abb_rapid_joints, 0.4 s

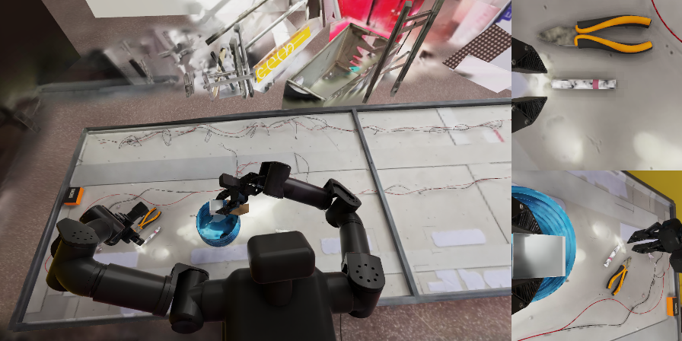R joints -66 -15 66 -102 -43 62 35, 369 195 195, -12 69 -72, 99 8 -9, 48. L joints 23 120 -27 -100 69 20 -26, 278 577 55, 0 0 -100, -67 -75 0, 28. Camera -21 60 1229, 48 -3 -88, -5 -100 1
T_ROB_R: MoveAbsJ [-66.3,-14.7,66.2,-102.5,-43.3,61.9,35.1], vmax, fine, tool0;
T_ROB_R: g_MoveTo 47.9;
T_ROB_L: MoveAbsJ [23.2,119.6,-27.0,-99.8,68.6,20.4,-25.7], vmax, fine, tool0;
T_ROB_L: g_MoveTo 28.0;

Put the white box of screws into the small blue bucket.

T_ROB_R: MoveAbsJ [-75.2,-7.2,76.1,-104.7,-48.4,67.8,29.2], vmax, fine, tool0;
T_ROB_R: g_MoveTo 2.8;
T_ROB_L: g_MoveTo 28.3;
